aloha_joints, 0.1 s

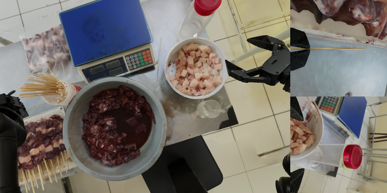R joints 20 -8 -28 -154 17 70 58, 377 -336 220, 79 21 -58, 28 -96 3, 95. L joints -64 34 -76 -34 149 -8 62, 569 503 16, 9 35 -93, 100 -3 9, 3. Camera 327 -6 735, 7 -2 -100, -45 -89 -2
[-1.111, 0.598, -1.322, -0.594, 2.599, -0.137, 1.087, 0.03, 0.344, -0.145, -0.483, -2.682, 0.297, 1.230, 1.006, 1.00]

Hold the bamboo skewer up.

[-1.104, 0.692, -1.310, -0.782, 2.591, -0.209, 1.135, 0.01, 0.344, -0.145, -0.483, -2.682, 0.297, 1.230, 1.006, 1.00]
